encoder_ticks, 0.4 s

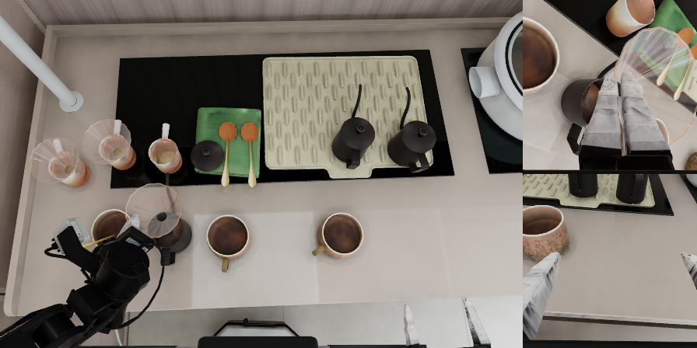R joints 0 2 -2 2 4 -3, 130 -322 136, 98 7 -17, 7 -100 4, 101. L joints -44 75 -42 9 38 -70, 275 220 167, 78 5 -62, 44 -75 50, 5. Camera 154 -1 853, 30 -1 -95, 0 -100 1
2046,2069,2027,2074,2092,2019,101,1547,2902,1568,2151,2483,1248,5

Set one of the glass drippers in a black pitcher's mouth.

2046,2069,2027,2074,2092,2019,101,1492,2889,1627,2137,2516,1205,0
